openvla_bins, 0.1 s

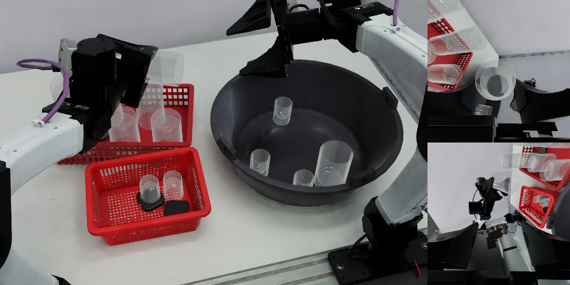R 47 -166 949, -96 10 26, 27 64 72, 91. L -128 -146 999, 13 -54 83, 30 -78 -55, 65. Camera 885, 0 -69 -72

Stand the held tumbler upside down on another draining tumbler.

135 132 128 127 136 122 255 125 129 131 125 120 134 68
